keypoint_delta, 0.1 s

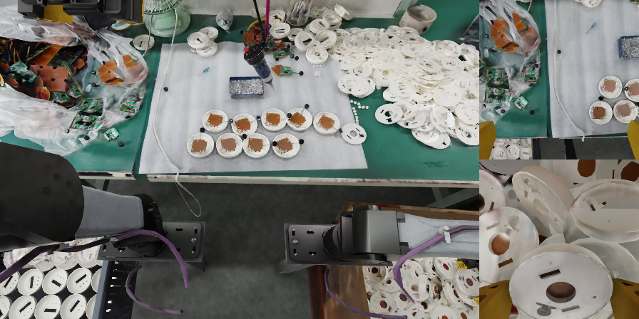R 614 750 14, -1 100 -1, 16 0 -99, 64. L -212 246 369, 3 88 48, 100 -1 -4, 93. Camera 768, 0 89 45, 100 0 0

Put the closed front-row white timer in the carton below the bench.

R500500500502500490498500510 L500500500
